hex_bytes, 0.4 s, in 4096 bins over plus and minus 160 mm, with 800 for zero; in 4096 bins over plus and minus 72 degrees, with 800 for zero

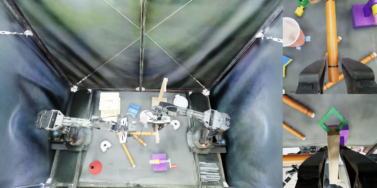R 130 1029 248, -3 91 -42, 100 3 -1, 17. L -28 1020 226, 62 79 -1, -1 -1 -100, 20. Camera 1225, 2 89 45, 100 -3 0

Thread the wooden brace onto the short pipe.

8017A98007F58007FDFE0800800800800800800FFF
